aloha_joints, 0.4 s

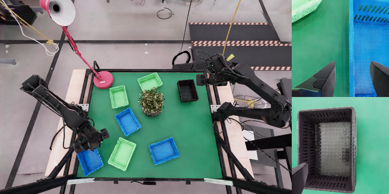R joints -47 57 58 -68 3 38, 160 -325 191, 31 23 -92, 10 -97 -21, 78. L joints -38 68 35 -33 21 12, -207 300 94, -52 -10 -85, -51 83 22, 32. Camera -251 7 922, 40 2 -92, 1 -100 -1
[-0.661, 1.179, 0.618, -0.575, 0.359, 0.215, 0.40, -0.827, 0.989, 1.007, -1.193, 0.044, 0.667, 0.99]

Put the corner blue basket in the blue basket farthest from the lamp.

[-0.731, 1.276, 0.568, -0.405, 0.329, 0.145, 0.40, -0.827, 0.988, 1.007, -1.193, 0.044, 0.667, 1.00]
